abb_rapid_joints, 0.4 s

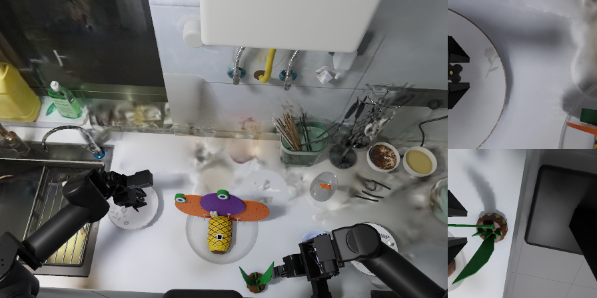R joints -53 -83 66 -127 31 -56 44, 231 -206 124, -8 42 -90, -19 88 43, 24. L joints -48 57 -60 -98 11 38 -60, 463 248 26, 7 -38 -92, -98 -18 0, 24. Camera 52 -26 1252, 45 0 -89, 5 -100 2
T_ROB_R: MoveAbsJ [-52.9,-82.7,65.8,-126.8,30.7,-56.1,44.5], vmax, fine, tool0;
T_ROB_R: g_MoveTo 24.2;
T_ROB_L: MoveAbsJ [-47.8,57.0,-60.1,-98.3,11.0,38.4,-59.6], vmax, fine, tool0;
T_ROB_L: g_MoveTo 23.6;

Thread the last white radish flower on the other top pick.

T_ROB_R: g_MoveTo 23.7;
T_ROB_L: MoveAbsJ [-52.3,60.4,-63.1,-113.8,4.5,46.8,-62.6], vmax, fine, tool0;
T_ROB_L: g_MoveTo 0.0;
